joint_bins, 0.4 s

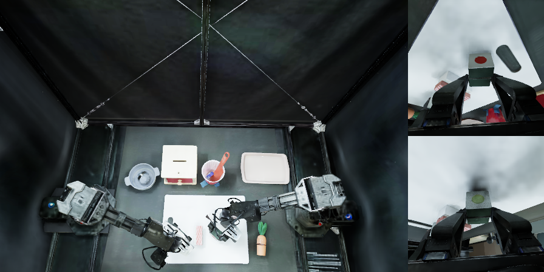R joints 5 12 28 23 35 120, -96 -63 33, -26 24 -93, -66 -75 -1, 36. L joints -21 15 20 17 50 98, -95 74 36, 17 -15 -97, 65 76 0, 36. Camera -200 13 1244, 42 -2 -91, 1 -100 2

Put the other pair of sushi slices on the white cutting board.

128 128 128 128 128 128 229 128 128 128 128 128 128 240
